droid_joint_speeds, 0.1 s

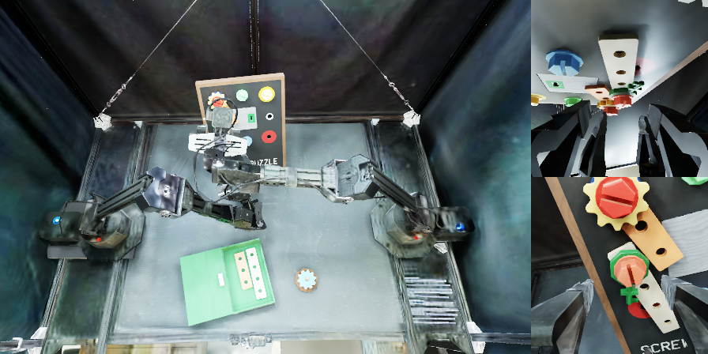R joints -5 44 -48 -63 82 96, 230 109 240, 89 12 -44, 2 -97 -22, 59. L joints 0 48 1 92 119 -147, 191 75 157, 87 29 39, -23 95 -20, 49. Camera -286 -20 962, 44 -1 -90, -1 -100 0

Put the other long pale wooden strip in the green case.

[0.01, 0.02, -0.03, 0.00, 0.02, -0.01, 0.00, 0.07, 0.06, -0.02, 0.06, 0.00, -0.08, 0.15]
